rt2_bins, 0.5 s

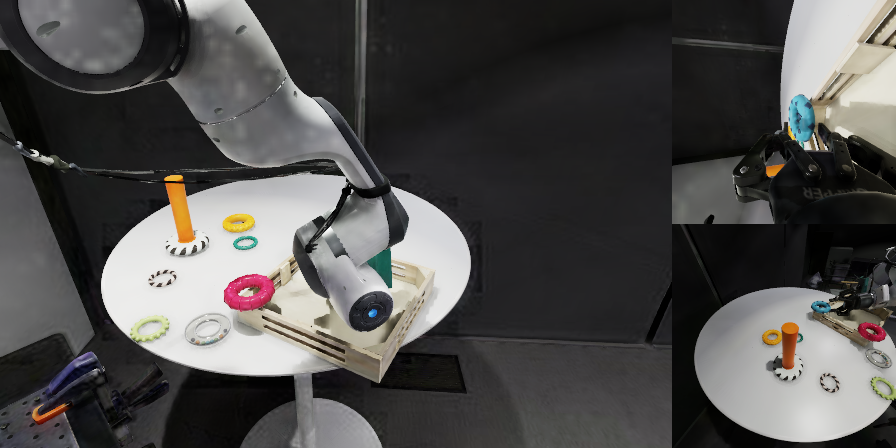R 675 81 79, 48 85 -22, -12 -19 -97, 55. Camera 184 -484 528, 61 64 -48, 72 -69 -1

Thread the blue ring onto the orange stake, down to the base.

0 129 129 128 128 128 128 102
